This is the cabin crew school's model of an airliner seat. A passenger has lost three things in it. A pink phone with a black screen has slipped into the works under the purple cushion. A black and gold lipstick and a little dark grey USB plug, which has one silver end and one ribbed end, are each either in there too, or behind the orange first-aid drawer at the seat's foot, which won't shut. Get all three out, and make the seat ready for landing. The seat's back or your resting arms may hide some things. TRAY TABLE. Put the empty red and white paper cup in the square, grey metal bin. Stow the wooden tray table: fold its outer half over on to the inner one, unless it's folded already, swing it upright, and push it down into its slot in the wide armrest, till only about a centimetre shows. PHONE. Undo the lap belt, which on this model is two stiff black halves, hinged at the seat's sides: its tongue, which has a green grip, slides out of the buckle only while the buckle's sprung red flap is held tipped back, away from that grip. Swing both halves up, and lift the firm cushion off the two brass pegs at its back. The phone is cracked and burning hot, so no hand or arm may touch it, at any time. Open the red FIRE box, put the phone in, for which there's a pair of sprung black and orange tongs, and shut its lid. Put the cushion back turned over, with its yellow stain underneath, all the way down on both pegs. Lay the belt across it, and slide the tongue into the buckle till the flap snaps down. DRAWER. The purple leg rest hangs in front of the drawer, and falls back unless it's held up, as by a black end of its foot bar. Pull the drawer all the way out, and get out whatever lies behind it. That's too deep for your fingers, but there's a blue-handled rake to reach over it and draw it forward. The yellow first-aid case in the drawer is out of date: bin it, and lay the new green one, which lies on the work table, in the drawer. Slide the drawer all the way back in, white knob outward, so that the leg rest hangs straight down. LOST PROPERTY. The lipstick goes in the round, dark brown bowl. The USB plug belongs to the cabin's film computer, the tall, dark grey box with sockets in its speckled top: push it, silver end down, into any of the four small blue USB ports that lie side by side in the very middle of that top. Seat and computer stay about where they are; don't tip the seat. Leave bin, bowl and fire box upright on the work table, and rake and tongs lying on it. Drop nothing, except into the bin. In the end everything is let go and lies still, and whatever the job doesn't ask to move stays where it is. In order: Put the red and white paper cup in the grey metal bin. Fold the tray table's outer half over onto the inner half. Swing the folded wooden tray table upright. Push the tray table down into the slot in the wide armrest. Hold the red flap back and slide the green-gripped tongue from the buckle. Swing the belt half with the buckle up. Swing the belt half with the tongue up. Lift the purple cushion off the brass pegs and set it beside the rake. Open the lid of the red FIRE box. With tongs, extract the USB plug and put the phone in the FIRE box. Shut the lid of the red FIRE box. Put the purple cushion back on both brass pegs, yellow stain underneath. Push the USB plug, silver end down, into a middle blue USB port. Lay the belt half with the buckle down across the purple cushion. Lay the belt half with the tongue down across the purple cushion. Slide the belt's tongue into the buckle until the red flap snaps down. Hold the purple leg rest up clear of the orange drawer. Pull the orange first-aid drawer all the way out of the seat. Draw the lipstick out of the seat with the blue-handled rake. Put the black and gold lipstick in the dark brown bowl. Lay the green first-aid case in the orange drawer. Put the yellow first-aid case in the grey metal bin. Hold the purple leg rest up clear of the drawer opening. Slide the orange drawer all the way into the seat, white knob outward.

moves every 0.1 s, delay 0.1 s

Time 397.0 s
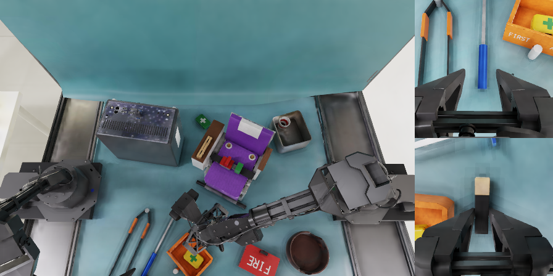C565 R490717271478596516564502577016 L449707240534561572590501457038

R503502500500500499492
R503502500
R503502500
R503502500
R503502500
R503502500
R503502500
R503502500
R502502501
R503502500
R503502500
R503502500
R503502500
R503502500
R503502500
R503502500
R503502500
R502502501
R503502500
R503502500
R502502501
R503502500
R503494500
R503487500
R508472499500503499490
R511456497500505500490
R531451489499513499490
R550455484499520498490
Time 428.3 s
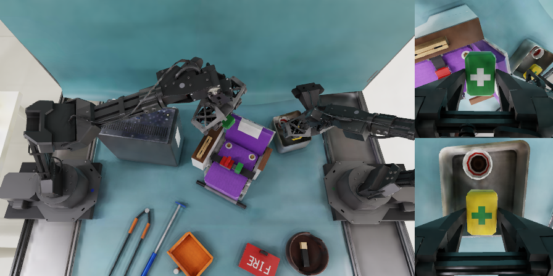C565 R571703348492596528597502523036 L506659330512598516569481569035

R503527497498501498490 L489539426495504514490
R502520497498500498490 L488537425496504513490
R503514497497500498490 L486530423498504510490
R503511496497501498490 L484525421498504508490
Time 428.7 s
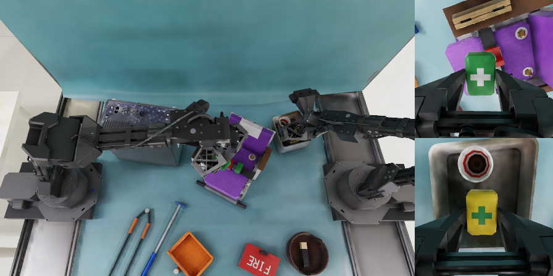C565 R571708348491596528597502523036 L503670304498599511574494567035

R504510496497501497514 L482521420499504505490
R504509497498501497514 L481519420499503502490
R504509496497501497510 L478520422
R503508496497501498500 L475521424499500500490
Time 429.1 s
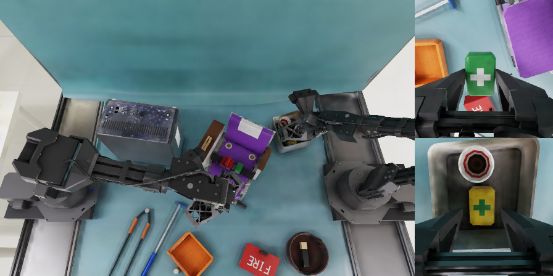C565 R572708348492596528597502523048 L497679277494599511576497565035

R503509496497501498500 L471528432499498501490
R503509496498500498500 L468537440500497503490
R503497497498500498500 L470542458502497505490
R504485496497501497500 L473546471503497506490
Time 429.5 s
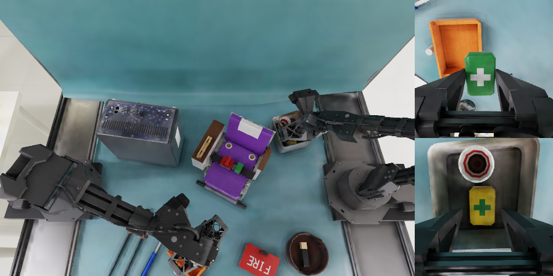C565 R572708348492596528597501523048 L487690255492599511574498568035

R502472497 L482540486502498505490
R499463499 L491530495501499503490
R498470500 L495520500
R498479500 L496514500
